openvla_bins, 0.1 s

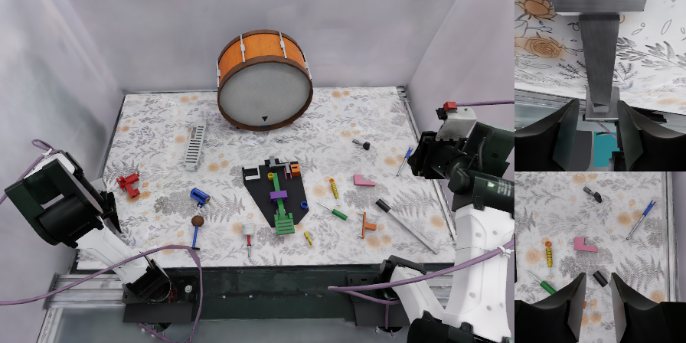R 390 -31 697, 0 -41 91, 100 -2 -1, 25. L -432 176 850, 15 70 70, 88 -42 23, 41. Camera 853, -2 -51 -86

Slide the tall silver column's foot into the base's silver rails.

128 128 128 128 128 128 72 128 129 129 130 128 128 121
